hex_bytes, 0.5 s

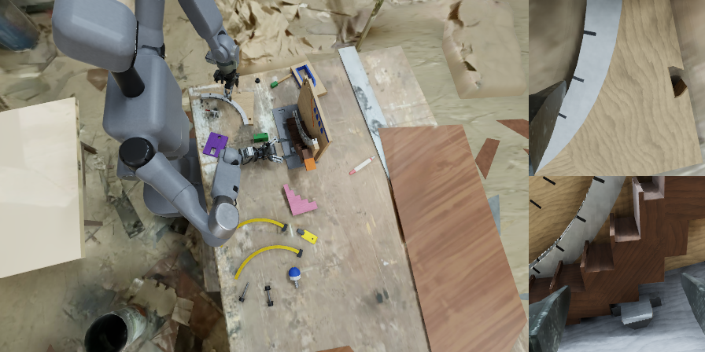R 129 1030 421, 93 25 28, 24 19 -95, 72. L -150 1041 720, 1 100 1, 33 -1 94, 88. Camera 1088, 1 96 26, 100 -1 0

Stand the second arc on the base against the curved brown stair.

8008008008008008002CD7F27DF90B8038067FD000
